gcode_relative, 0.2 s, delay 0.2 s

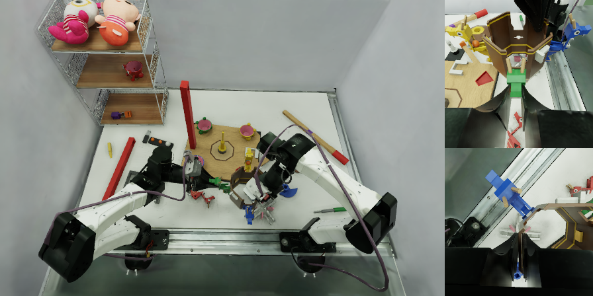R 101 -108 186, -44 47 -76, 74 68 -1, 4. L 159 43 180, -5 -99 -13, -100 5 1, 15. Camera -160 31 953, 51 -2 -86, 1 -100 3

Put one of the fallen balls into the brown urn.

T1 G91 G1 X0.3 Y0.1 Z0.0 A0.0 B0.0 C0.0 S0.0
T2 G91 G1 X0.3 Y-1.3 Z0.0 A0.0 B0.0 C0.0 S0.0
